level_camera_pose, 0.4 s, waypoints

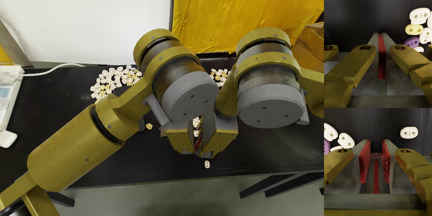R 114 543 201, -5 100 0, -5 0 -100, 14. L 87 542 202, 25 97 -1, 6 -1 100, 0. Camera 559, 2 86 51, 100 -2 0
R529636300495600500495500400014 L522635300525597499506499600000

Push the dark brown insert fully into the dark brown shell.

R528636300495600500496500400022
